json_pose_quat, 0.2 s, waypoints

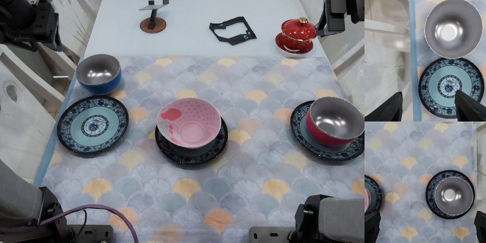R 274 -274 301, 46 0 -89, 0 -100 0, 90. L 356 290 203, 29 0 -96, 0 -100 0, 49. Camera -86 -9 553, 58 2 -82, 1 -100 -1
{"right": {"position": [0.274, -0.274, 0.301], "rotation": [0.002, 0.972, 0.000, 0.236], "gripper": 0.090}, "left": {"position": [0.356, 0.290, 0.203], "rotation": [0.001, -0.989, 0.000, -0.146], "gripper": 0.049}}

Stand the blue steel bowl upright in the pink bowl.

{"left": {"position": [0.390, 0.295, 0.178], "rotation": [0.002, -0.990, -0.004, -0.138], "gripper": 0.038}}
